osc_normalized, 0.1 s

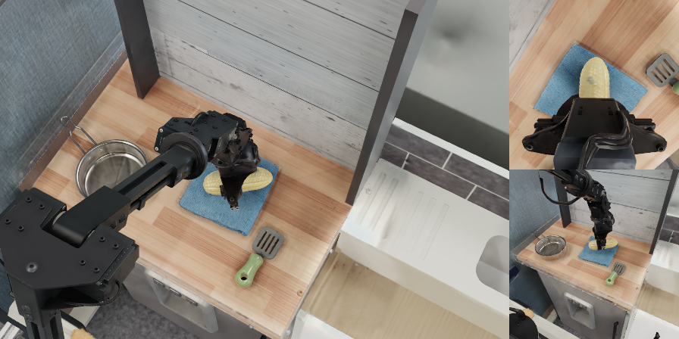R 333 2 42, 9 -1 -100, -78 -62 -6, 31. Camera 28 -209 859, 37 21 -90, 50 -87 0

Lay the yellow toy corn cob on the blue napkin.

[-0.005, 0.014, -0.034, 0.000, -0.009, -0.005, 0.30]
